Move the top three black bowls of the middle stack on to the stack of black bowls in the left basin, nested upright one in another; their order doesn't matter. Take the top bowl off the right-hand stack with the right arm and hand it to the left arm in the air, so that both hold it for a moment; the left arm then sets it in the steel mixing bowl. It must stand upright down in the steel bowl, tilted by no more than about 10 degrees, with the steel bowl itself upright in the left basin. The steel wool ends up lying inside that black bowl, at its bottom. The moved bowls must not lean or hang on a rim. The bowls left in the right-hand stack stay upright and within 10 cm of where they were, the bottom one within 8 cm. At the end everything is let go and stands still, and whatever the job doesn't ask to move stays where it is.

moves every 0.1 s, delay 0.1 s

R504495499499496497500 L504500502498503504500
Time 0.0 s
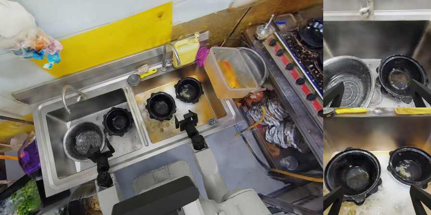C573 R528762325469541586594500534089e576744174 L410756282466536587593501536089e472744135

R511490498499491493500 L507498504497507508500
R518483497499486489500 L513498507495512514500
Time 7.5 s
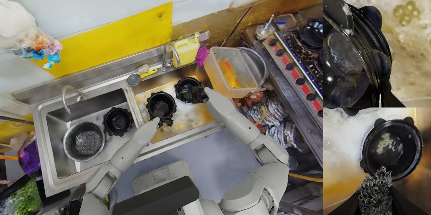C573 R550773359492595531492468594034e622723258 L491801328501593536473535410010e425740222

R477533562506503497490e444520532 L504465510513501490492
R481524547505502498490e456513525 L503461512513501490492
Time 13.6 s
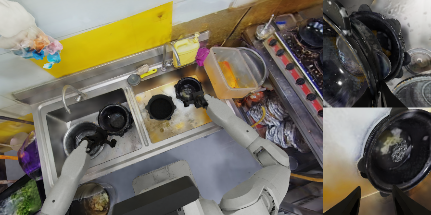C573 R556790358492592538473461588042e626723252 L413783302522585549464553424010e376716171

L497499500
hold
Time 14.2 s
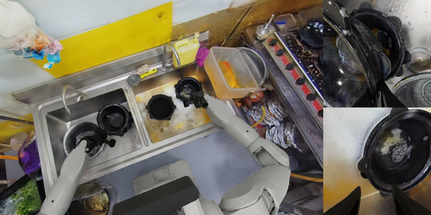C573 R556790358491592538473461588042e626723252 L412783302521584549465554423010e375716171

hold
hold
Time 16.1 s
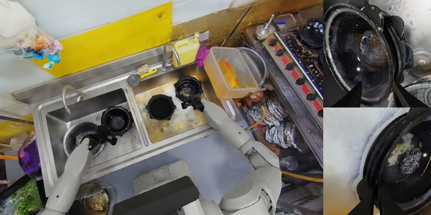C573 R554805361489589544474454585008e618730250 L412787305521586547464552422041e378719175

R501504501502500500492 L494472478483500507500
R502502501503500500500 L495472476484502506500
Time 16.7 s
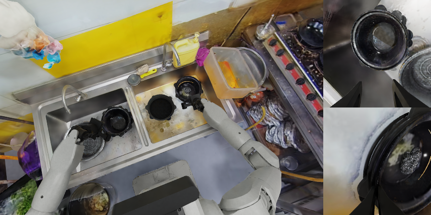C573 R554805361489589545473454585005e618730249 L413753305519591537456542420041e371710181

R501486501501500501496 L501482469492518504507
R501478500502500502496 L498492471492516504508
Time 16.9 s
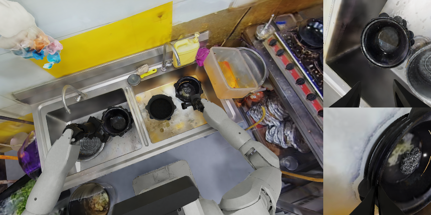C573 R554805361488589544473454585005e619730249 L416743303524590535446543427044e368707181

R502472501503500503496 L495499473492512505500
R502465500503500503496 L491512478492506506500
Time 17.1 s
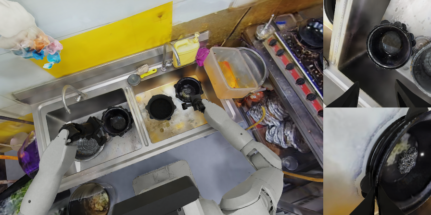C573 R554802359487589544474454585005e621729248 L418737301529590534439544434049e366704181

R503460501504500502496 L490523480491502505500
R503469505504500501496 L489528482490500505500
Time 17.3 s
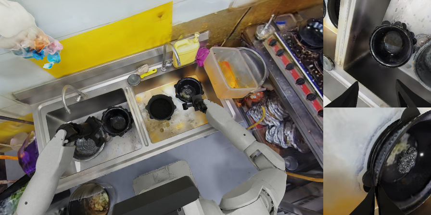C573 R554798357486589543475454585005e624727247 L418733300529589534436545437050e365702181

R502482508504500501496 L490529482490499505500
R501491508503501501496 L490529482490499505500
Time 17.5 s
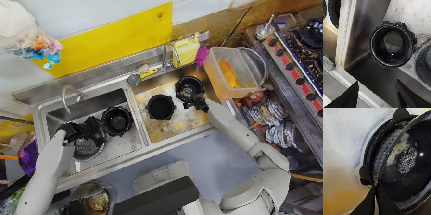C573 R555793357485588545475453585005e626725247 L418733300530589534436545438050e365702181

R499492506503500501496 L490529482490499505500
R499491507503500500496 L492522487493499504500
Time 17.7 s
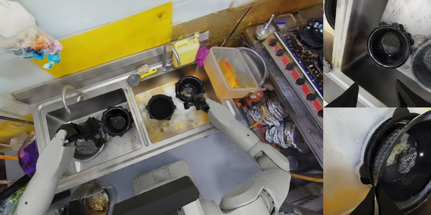C573 R555793357485588544475453585005e626725246 L417736298528591530435541436050e365702181

R499491508503500500496 L495511493496500502500
R500491508503500500496 L497505496
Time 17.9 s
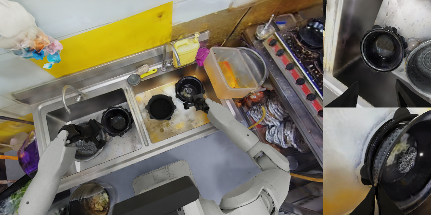C573 R555793357485588544475453585005e626725246 L417740296527592527435538434050e366703180

R500493506 L498503498
R501496503 L499502499
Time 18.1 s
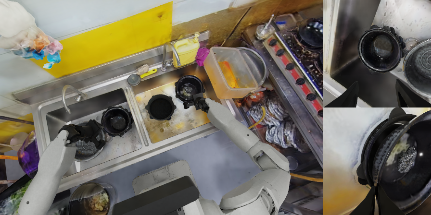C573 R555792358485588546475452584005e626725247 L416740296526593526435537434050e366703180

R501499502
hold
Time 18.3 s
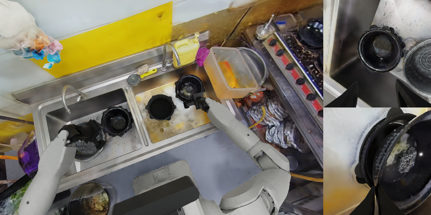C573 R555792359485587546475451584005e626725247 L416740296526593526435537434050e366703180

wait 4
R499490498 L503491501
R497480496 L506482502
R495466493500498500496 L509472504
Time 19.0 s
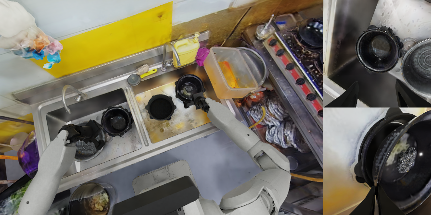C573 R555791358485587546475451584005e626725247 L415741295525593525434536433050e366703180

R494458492 L511464506
R487456486500495500496 L513463507
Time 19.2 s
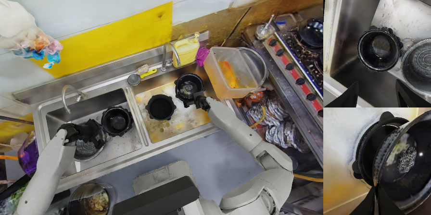C573 R554782357485587546474451583005e629722248 L417735295525594524435535433050e365702182

R480456482500493500496 L513464507
R469463475499489500496 L514466507
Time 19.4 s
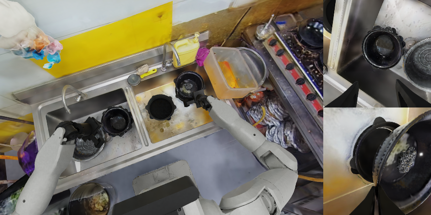C573 R551773355484587547472450582005e632719249 L419728296525594524435535433050e365701185

R461468471499487500496 L515466507
R458469472500487501496 L519474509e497489521
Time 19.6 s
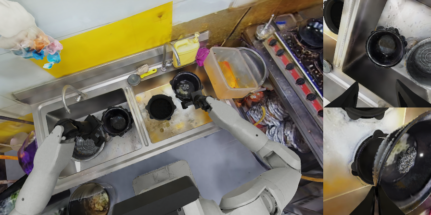C573 R545766350480587545466451580005e633717250 L421722297525594524435535433050e365700189

R457468472500487501496 L524482510e497489522
R457467474500487500496 L523493510
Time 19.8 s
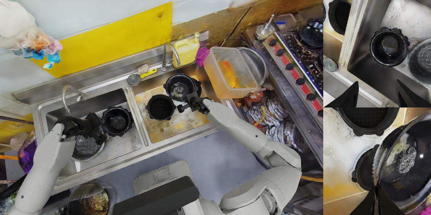C573 R539762346477587543460451578005e633716251 L423719298525594525435535433050e365700192

R458467474500487500496 L521499511
R456467475501486501496 L520508508
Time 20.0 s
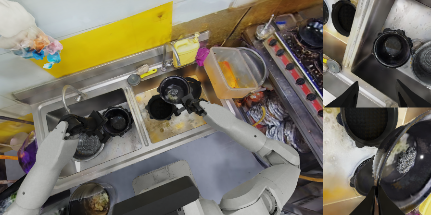C573 R529754339473588540452452573005e632716255 L428717300525594525435535433050e365699196

R455468475501486501496 L519512505e502500510
R451474473500485501496 L511506503e497493505
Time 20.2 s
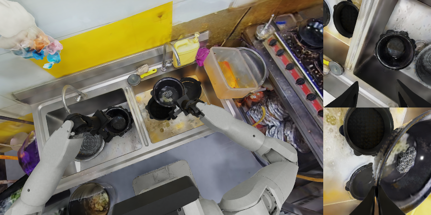C573 R521748334469587538445451568005e630716258 L433720301526593525434536433050e366700198

R448476473500484501496 L502498503
R446481474500484501496 L495492504
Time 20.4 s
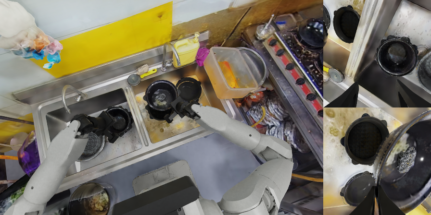C573 R512744329465588534438452562005e625718262 L436723301526594523434535434050e366700199

R445484475500484501496 L498496502
R443490476500483502496 Le495491500
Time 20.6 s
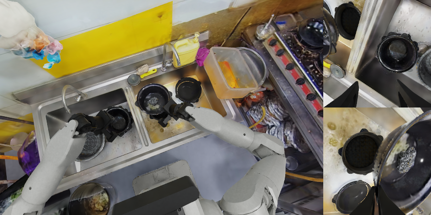C573 R502741324462588530431452554005e619721266 L434721302526593525434536434050e366699199

R442493476500483502496 Le494489500
R446497477500484501496 L498497501
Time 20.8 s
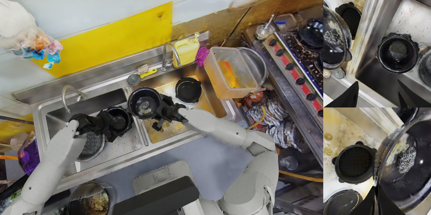C573 R492739319458587525426451546005e612724269 L435722302526593525434536434050e365698199

R450497478499485500496 L499496502
R461496484499489501496 L502501500
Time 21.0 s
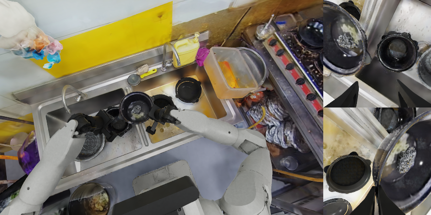C573 R482740315456587521421451537005e604727272 L434720302525593526434536434050e364697199

R470497488500492501496 L502502499
R484498493500495501496 Le496492501
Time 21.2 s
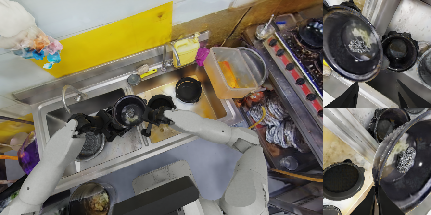C573 R475739312454587517419451531005e598729275 L434721302525593526434536434050e364697199

R494500495 Le496492501
R499501497 L498498501
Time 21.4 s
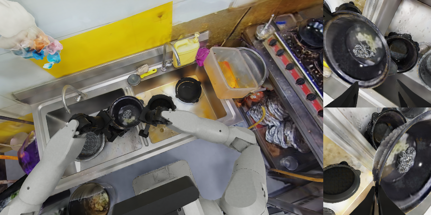C573 R472738311453587517418450529005e596729275 L435721302526593525434536434050e364696199

R499501497
R498501497
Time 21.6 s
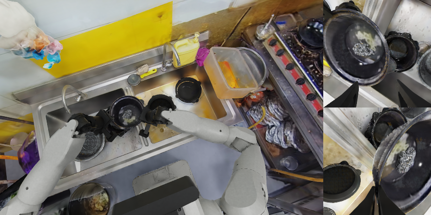C573 R473739312453587517418450529005e596729275 L434720302526593526434536434050e364695199

R498501497
R498500497
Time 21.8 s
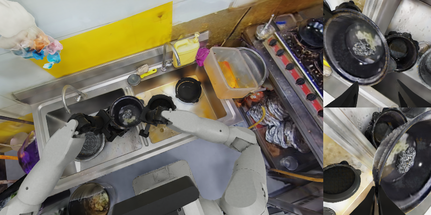C573 R473739312453587517418450529005e596729275 L434721302526593526434536434050e364695199

R499500497
hold
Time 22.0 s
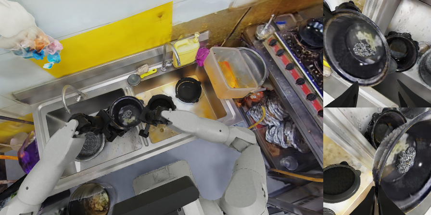C573 R472739311453587516418450529005e596729275 L434721302526593526434536434050e364695199

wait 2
L499510499500500500496
L498521499
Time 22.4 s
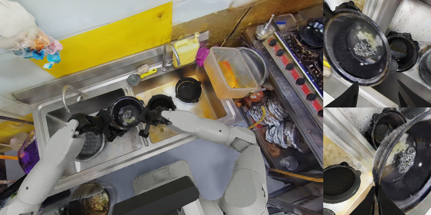C573 R472739311453587516418450529005e596729275 L434721302526593526434536434050e364695200

L496533498498499500491
L496541496497500500494
